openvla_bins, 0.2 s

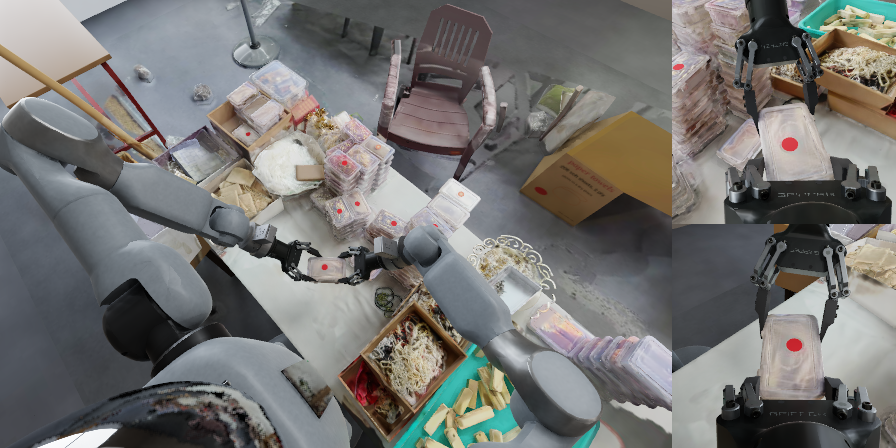R 3 135 916, -71 28 65, 2 -91 41, 64. L -50 132 910, 72 43 54, -23 89 -40, 70. Camera 1067, 0 -42 -91

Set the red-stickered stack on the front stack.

128 128 128 128 128 128 130 128 128 128 128 128 128 129
